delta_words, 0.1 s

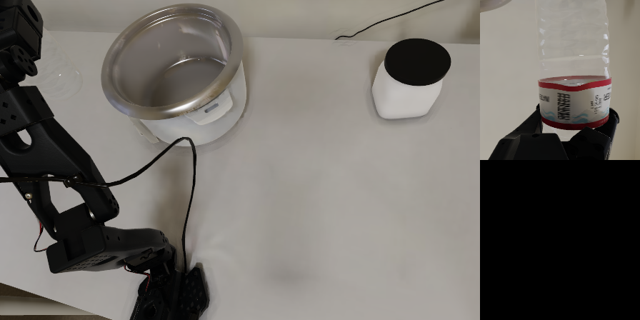R -288 150 300, -38 11 92, -92 -10 -37, 62. Camera 473, -15 87 46, 99 17 0

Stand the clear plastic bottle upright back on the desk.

R left 28 down 49 away 6 tipnear 3 ccw 4 tipright 1 close 23
